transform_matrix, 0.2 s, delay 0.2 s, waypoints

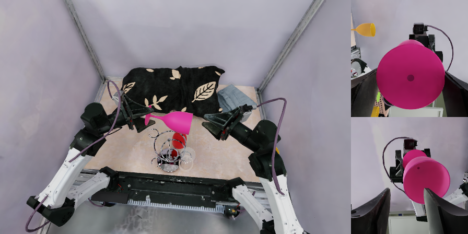R 166 -125 455, 61 79 -1, -2 0 -100, 44. L 183 89 429, 53 -85 -2, -2 -4 100, 77. Camera -179 -30 1000, 54 3 -84, 8 -100 1
right matrix: 0.789 -0.022 0.614 0.166 -0.614 0.003 0.790 -0.125 -0.019 -1.000 -0.011 0.455; gripper: 0.044
left matrix: 0.849 -0.016 0.528 0.183 0.527 -0.036 -0.849 0.089 0.033 0.999 -0.022 0.429; gripper: 0.077

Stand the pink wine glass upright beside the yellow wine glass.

right matrix: 0.782 -0.007 0.623 0.169 -0.623 0.012 0.782 -0.123 -0.013 -1.000 0.005 0.456
left matrix: 0.850 -0.001 0.527 0.186 0.527 -0.034 -0.849 0.087 0.019 0.999 -0.028 0.425; gripper: 0.063
